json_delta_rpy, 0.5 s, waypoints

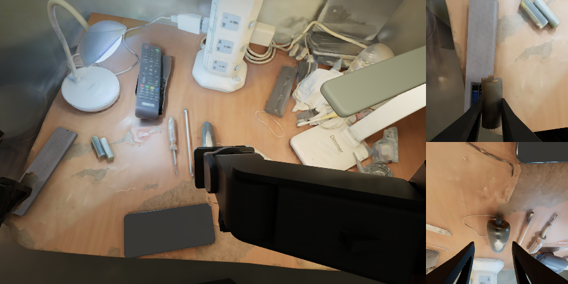R 531 -113 51, 41 -3 -91, 4 100 -2, 45. L 505 238 62, 31 -13 -94, -37 -93 1, 23. Camera 399 -29 480, 38 -17 -91, -13 -98 13

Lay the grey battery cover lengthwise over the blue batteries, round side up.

{"right": {"position": {"x": -12.9, "y": 0.2, "z": 19.6}, "rotation": {"roll": 0.8, "pitch": -3.2, "yaw": 0.1}, "grip": 0.46}, "left": {"position": {"x": -5.4, "y": 28.3, "z": -16.1}, "rotation": {"roll": 0.1, "pitch": 0.4, "yaw": -4.6}, "grip": 0.21}}
